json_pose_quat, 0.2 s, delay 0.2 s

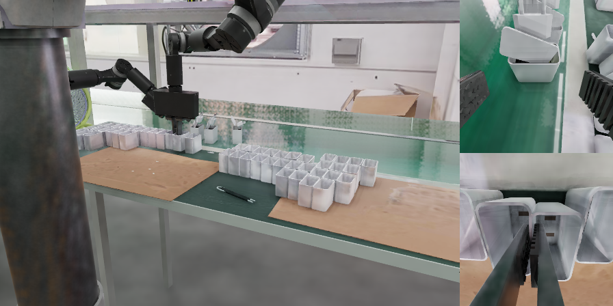R 507 21 51, 1 0 -100, 3 -100 0, 4. L 623 75 67, 15 -75 -65, -98 -20 0, 80. Camera -427 -634 366, 85 43 -32, 45 -89 0
{"right": {"position": [0.507, 0.021, 0.051], "rotation": [0.002, -1.000, -0.013, -0.003], "gripper": 0.004}, "left": {"position": [0.623, 0.075, 0.067], "rotation": [0.265, 0.702, -0.575, 0.326], "gripper": 0.080}}

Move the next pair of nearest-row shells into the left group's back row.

{"right": {"position": [0.513, 0.022, 0.043], "rotation": [0.003, -1.000, -0.017, -0.001], "gripper": 0.000}}
